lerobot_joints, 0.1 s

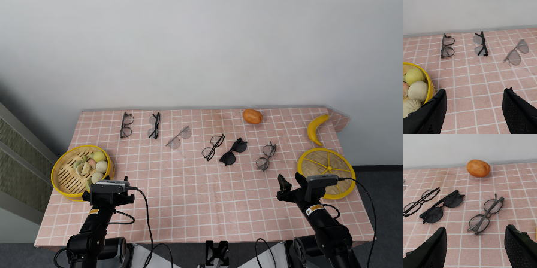R joints 8 17 -10 5 21 3, 194 -258 197, 90 17 -41, 13 -98 -12, 53. L joints 6 14 -14 -17 29 20, 189 288 212, 91 -4 -41, -7 -100 -5, 53. Camera -121 19 923, 56 0 -83, -1 -100 -1
{"right_j1.pos": 8.4, "right_j2.pos": 16.5, "right_j3.pos": -10.2, "right_j4.pos": 4.8, "right_j5.pos": 21.2, "right_j6.pos": 2.6, "right_grip.pos": 53, "left_j1.pos": 6.1, "left_j2.pos": 14.1, "left_j3.pos": -14.1, "left_j4.pos": -16.7, "left_j5.pos": 28.9, "left_j6.pos": 19.6, "left_grip.pos": 53}

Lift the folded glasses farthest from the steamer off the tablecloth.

{"right_j1.pos": 10.5, "right_j2.pos": 40.5, "right_j3.pos": -27.9, "right_j4.pos": -1.9, "right_j5.pos": 31.7, "right_j6.pos": 17.0, "right_grip.pos": 28, "left_j1.pos": 1.9, "left_j2.pos": 33.0, "left_j3.pos": -31.8, "left_j4.pos": -23.3, "left_j5.pos": 38.0, "left_j6.pos": 16.5, "left_grip.pos": 32}
